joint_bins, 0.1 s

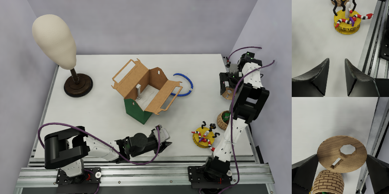R joints -24 133 118 -65 -5 -23, 429 -488 64, 20 2 -98, 0 -100 -2, 89. L joints -75 94 32 50 -7 -1, 135 -113 108, 37 -90 -21, -93 -38 -1, 30. Camera -154 3 952, 53 -1 -85, -1 -100 1

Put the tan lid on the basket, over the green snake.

127 120 129 118 127 122 197 128 128 128 128 128 128 80
